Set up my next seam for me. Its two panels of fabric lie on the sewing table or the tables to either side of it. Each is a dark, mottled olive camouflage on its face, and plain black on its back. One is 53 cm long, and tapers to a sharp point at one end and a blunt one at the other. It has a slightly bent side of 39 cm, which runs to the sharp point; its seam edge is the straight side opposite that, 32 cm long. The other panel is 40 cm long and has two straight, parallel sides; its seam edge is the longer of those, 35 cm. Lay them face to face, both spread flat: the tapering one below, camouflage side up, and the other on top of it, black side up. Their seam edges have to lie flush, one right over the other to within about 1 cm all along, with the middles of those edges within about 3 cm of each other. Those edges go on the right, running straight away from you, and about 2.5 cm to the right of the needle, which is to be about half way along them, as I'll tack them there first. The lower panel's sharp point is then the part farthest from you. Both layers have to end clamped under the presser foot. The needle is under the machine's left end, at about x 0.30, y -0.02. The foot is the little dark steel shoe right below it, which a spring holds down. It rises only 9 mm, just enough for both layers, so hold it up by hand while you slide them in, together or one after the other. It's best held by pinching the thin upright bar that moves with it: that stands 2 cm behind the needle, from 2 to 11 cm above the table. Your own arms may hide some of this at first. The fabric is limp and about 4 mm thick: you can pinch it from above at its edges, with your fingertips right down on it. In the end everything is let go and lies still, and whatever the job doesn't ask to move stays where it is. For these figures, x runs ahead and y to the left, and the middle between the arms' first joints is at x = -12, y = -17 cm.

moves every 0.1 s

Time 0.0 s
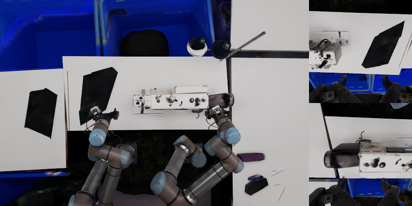C589 R597824248497589545400498499087 L428822248498589546400499497087

L494506497499497499460
L488511495498494499460
L475524490496488497460
L464534485494483496490
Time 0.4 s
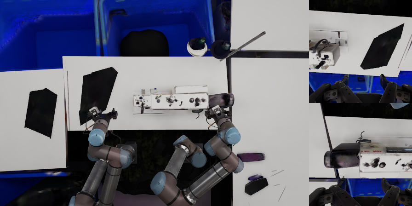C589 R597824248497589545400498499087 L425825246497590544400500492070

L451547479492477494460
L441557475491473493473
L434564471490469492488
L429568469489467492488
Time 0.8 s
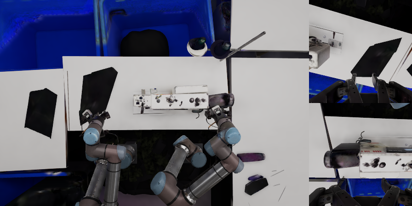C589 R597824248497589545400498499087 L412837241493593537404504471039

L427570468489466491492
L426571467488466491500
L426572467488465491500
L426572467488465491500
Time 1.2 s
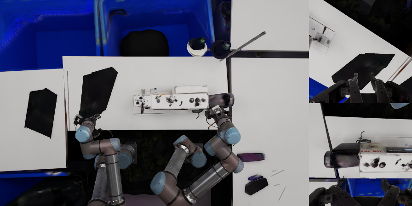C589 R597824248497589545400498499087 L396852234491596527415507448035

L426572467488465491500
L426572467488465491500
L426573467488465491500
L426573466488465491500
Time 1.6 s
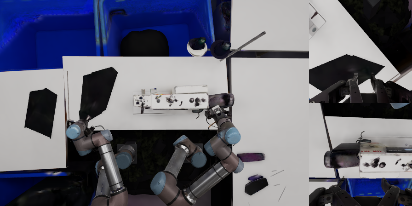C589 R597824248497589545400498499087 L379869226492599514434506425035

L428575467488465491500
L431577468488465491500
L440582473491472493500
L448586477494480495500
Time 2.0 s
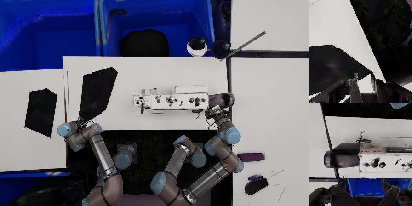C589 R597824248497589545400498499087 L360890217498600502461501408035

L460584483497488497500
L471582486498493498500
L480572490499497499500
L486563493
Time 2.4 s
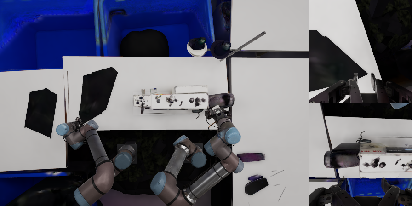C589 R597824248497589545400498499087 L352909213500600500469500405035

L491548495
L493536496
L496523498
L498514498
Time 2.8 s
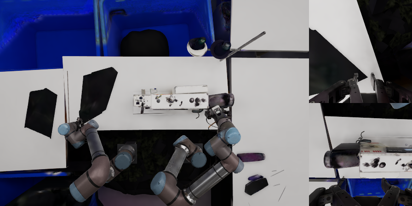C589 R597824248497589545400498499087 L350919212500600500469500405035

L499508499
L500504499
L500502500
L500502500
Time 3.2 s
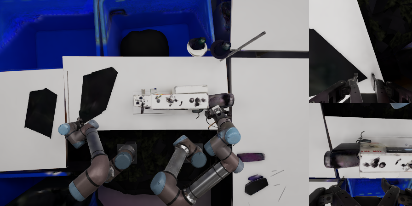C589 R597824248497589545400498499087 L350920212500600500469500405035

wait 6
L499499501
L499500501
L498500502
L498500503
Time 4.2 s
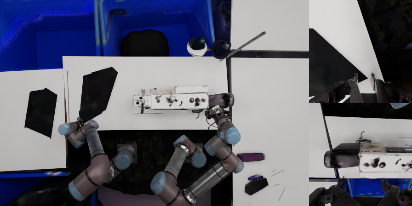C589 R597824248497589545400498499087 L350921212500600500469500405035

L498501503
L499501502
L499502501
L499502501
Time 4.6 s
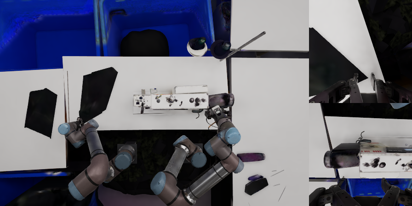C589 R597824248497589545400498499087 L349921213500600500469500405035

L499502501
L499502501
L500502501
hold
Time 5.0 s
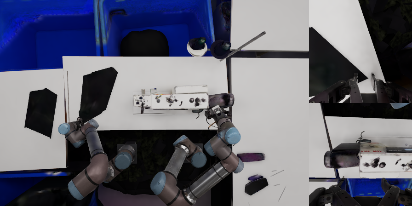C589 R597824248497589545400498499087 L349922213500600500469500405035

L500502501
L500502500
L500503500
L500503500
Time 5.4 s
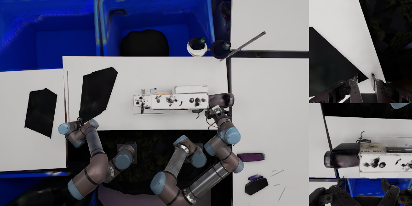C589 R597824248497589545400498499087 L349922213500600500469500405035

L500502500500500500465
L500501500500500500465
L501501500500500500465
L501502500
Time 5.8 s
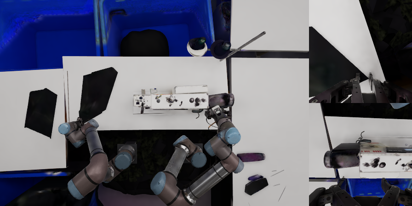C589 R597824248497589545400498499087 L349922213500600500469500405017

L501502500500500500475
L500502500500500500490
hold
hold
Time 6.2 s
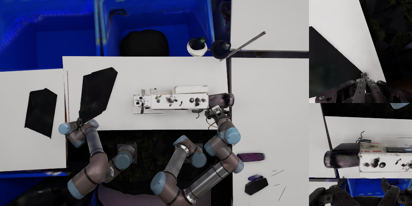C589 R597824248497589545400498499087 L349923213500600500469500405000

L500501500
L500502500
L500500500
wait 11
L500500500500500500535
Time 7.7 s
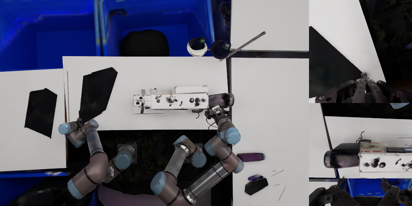C589 R597824248497589545400498499087 L349923213500600500469500405000

L500501500500500500535
L500502500500500500535
L500502500500500500535
L500502500500500500525
